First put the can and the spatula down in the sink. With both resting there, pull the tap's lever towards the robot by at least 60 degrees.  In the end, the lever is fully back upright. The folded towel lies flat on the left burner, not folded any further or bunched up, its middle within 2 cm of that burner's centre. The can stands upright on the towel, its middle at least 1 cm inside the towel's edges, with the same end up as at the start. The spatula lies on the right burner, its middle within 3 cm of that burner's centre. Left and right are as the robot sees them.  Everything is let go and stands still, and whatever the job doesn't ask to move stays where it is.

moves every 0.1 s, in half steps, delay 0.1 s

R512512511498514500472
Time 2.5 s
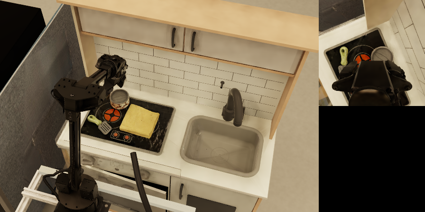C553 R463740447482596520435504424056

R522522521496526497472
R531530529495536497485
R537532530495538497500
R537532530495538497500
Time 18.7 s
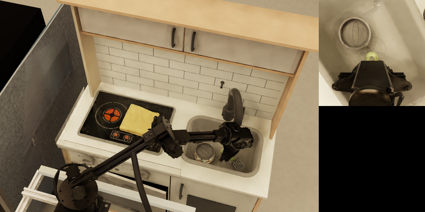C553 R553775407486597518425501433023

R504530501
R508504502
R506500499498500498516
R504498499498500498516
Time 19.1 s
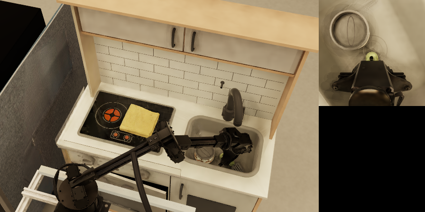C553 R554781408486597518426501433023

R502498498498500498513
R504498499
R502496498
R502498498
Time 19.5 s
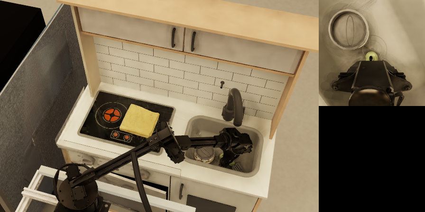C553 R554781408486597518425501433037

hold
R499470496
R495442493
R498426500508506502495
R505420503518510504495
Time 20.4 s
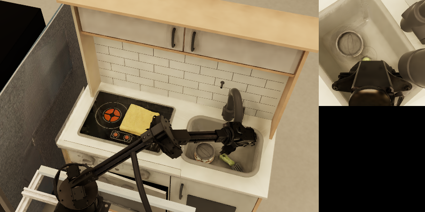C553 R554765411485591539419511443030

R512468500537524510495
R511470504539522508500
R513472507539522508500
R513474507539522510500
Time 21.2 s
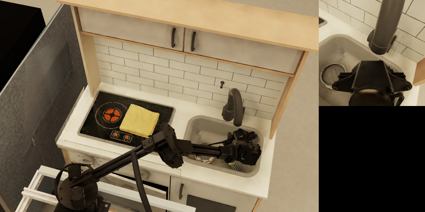C553 R558753418494554584404520480025

R514492513537524510500
R511496515536522512500
R513496517537522510500
R510496520539522510500
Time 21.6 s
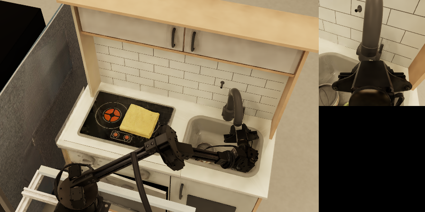C553 R562750422506529596401516502025

R508498522538522512500
R508498522536520512500
R504498529537518510500
R501496533539518510500
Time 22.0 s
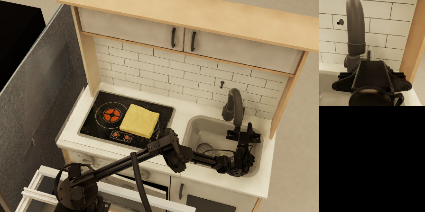C553 R566748424524504597403506523025

R504496542529512506500
R504496550518504502500
R506490548513500499500
R507488544509498498500
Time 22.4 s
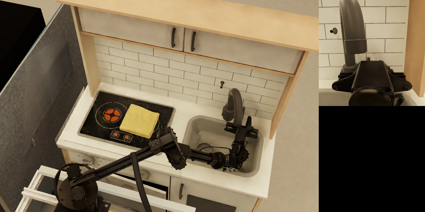C553 R567748432530488594405498530025

R508490539506500499500
R507492534508500502500
R504494521507500504495
R500498510505500505495
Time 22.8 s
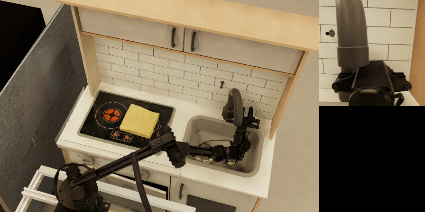C553 R568746438529484594405502530023

R502496502503500505495
R502494500503500505495
R504494501503500505495
R504492501503500505495
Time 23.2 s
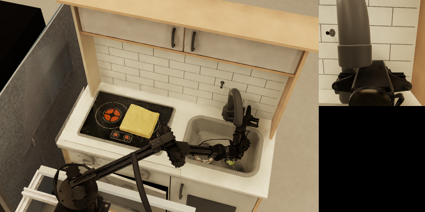C553 R568746439529484594405501530017

R502494500504500503495
R502496498502500500495
R502498498502500500495
R502498498500500500495
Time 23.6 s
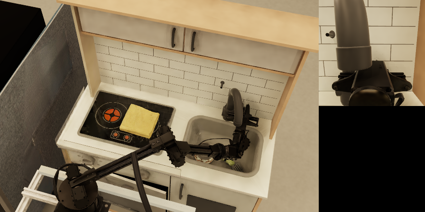C553 R568746440529483594404499529010

R503498496500502500495
R502498500500502500495
R502500500500500500495
R500500498500500500495
R500498500500500500508
hold
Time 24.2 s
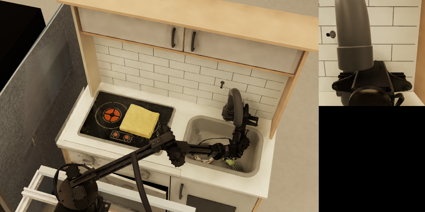C553 R568746440528483594404499529007

hold
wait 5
R492502488
R484508476496500501500
R482508470492500500500
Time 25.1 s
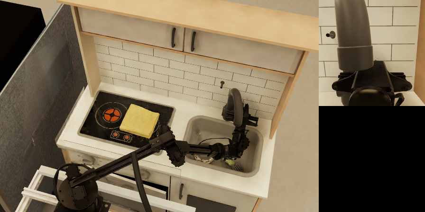C553 R568746440530484594405497530008

R481512465492500500500
R483518464490498500500
R483526466485496501500
R486532470482496500500
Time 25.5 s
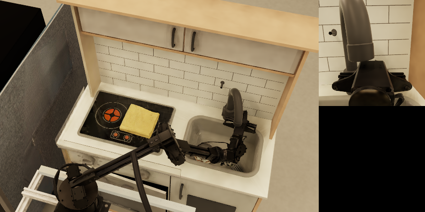C553 R566748434533490594405495532007

R487536475477496501500
R488542479473496503500
R488546479473496504500
R488552481474496507500
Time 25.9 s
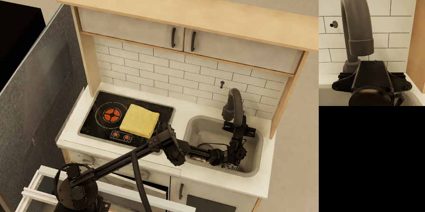C553 R565751431531501595405499531008

R487554483474496507500
R486548481478498508514
R486538481484500507511
R485528474491498506505
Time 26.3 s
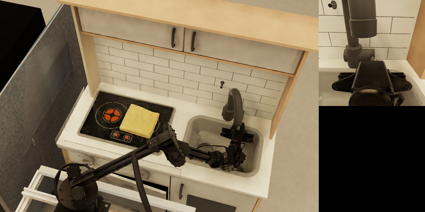C553 R564759429530516594405501530015

R488518469491498502500
R493510476
R497504485
R496506489
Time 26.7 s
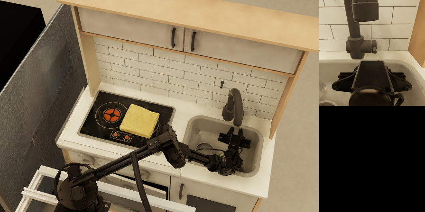C553 R562762426529520593405498530018

R496506491
R496508491
R496506491
R496506491
R499504494
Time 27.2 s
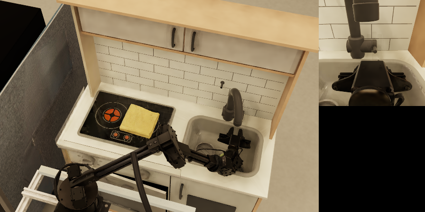C553 R562762426529521593405499530018

R501502494
R499502496
hold
hold
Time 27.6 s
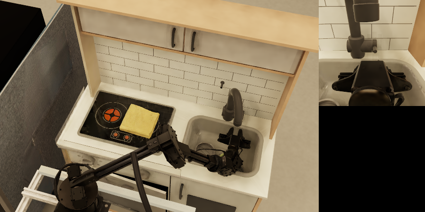C553 R562762426529521593404499530018

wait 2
R504500511500500500487
R509500524500500502487
R511492535506500499500
R509486545511500498500
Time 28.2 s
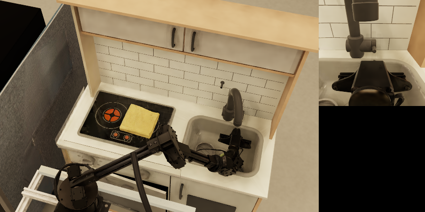C553 R563762426529521593405501530002

R502474539518498500500
R497466526523498499500
R493460523525498497500
R495456523526496495500
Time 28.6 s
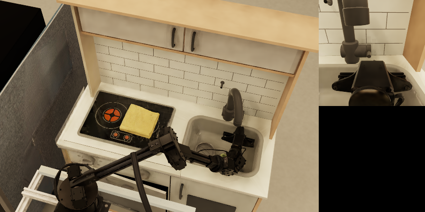C553 R566759427532512594406499533002

R495456532526496493500
R495460536524496493500
R496464546518496492500
R495472554514494493500
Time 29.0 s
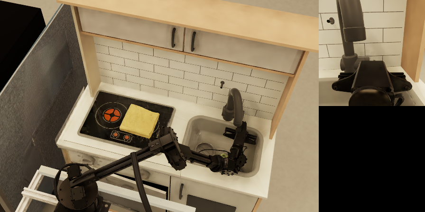C553 R567753427534498594406496534001

R492478560511492494500
R489482565509492498500
R485488554506492499500
R480490545506492501500
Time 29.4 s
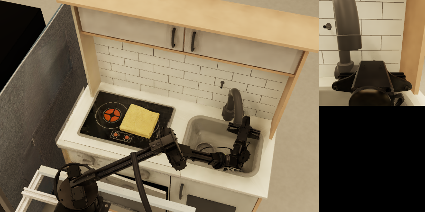C553 R569750431534491594406499534001

R479490543504492501500
R477490542504492501500
R477490540504492501500
R479490543504490503500
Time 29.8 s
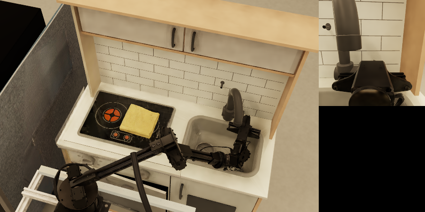C553 R570750431535491593406499535001

R481492535502492500500
R484494527504494501505
R485498521502494502505
R488498518
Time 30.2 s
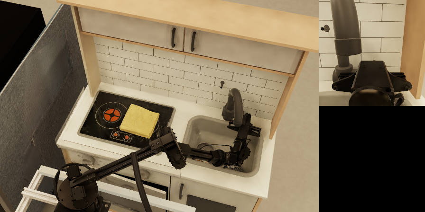C553 R570749432536490593407499536001

R489502514
R490502510
R492500509
R494500507
R494500507
R494502507
R494502507
R494500507
R495502505
R495504505
R495502505
R501504486
R505506466496498501500
R508508451493498503500
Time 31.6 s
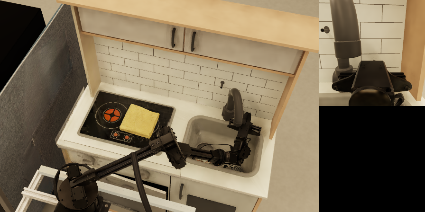C553 R570748433535490593406499535001

R511506437494500501505
R505510427493502503505
R496508422493504503505
R494508429493506503525
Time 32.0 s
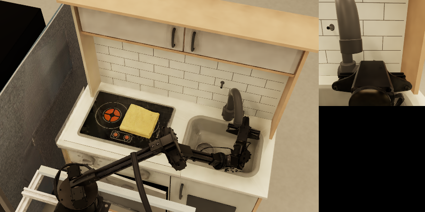C553 R567750429530495595405498530001

R500506443494510499525
R513500449495514495513
R520494455497514493500
R528494455498514491500
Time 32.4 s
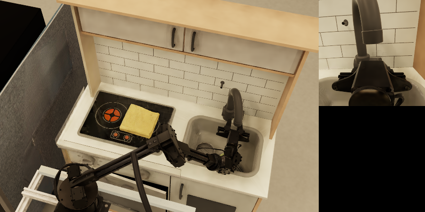C553 R560752429525499597403494525025

R533496452500516492500
R535496448499516494500
R535498448497516493500
R536496446499516494500
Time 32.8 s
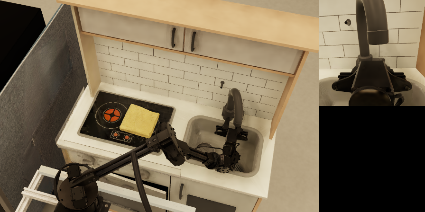C553 R559752430524500597403495524025

R536496446499516494500
R529496457499514496500
R523496466501512496500
R515498479500506498500
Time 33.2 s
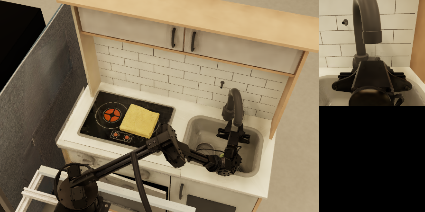C553 R561752426528499596404497528025

R506500493
R500502498
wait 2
R503500513
R507502524
R505504534
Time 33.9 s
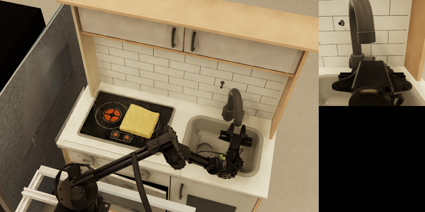C553 R563751424530499595405498530025

R509502537
R502504539
R502504537
R501504525503500505495
